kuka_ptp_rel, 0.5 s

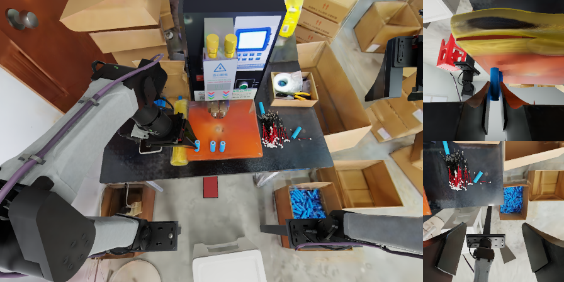R joints -12 85 111 -88 -5 -10, 271 -316 313, 47 0 -88, 0 -100 0, 87. L joints -13 88 71 -75 24 -94, 231 115 154, -12 -38 -92, 98 -16 -6, 14. Camera 28 70 642, 40 -1 -92, -2 -100 1

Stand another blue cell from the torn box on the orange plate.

L: PTP_REL {A1 -0.90, A2 0.08, A3 -3.03, A4 2.62, A5 -0.34, A6 -0.26}
L: GRIP(0.0)
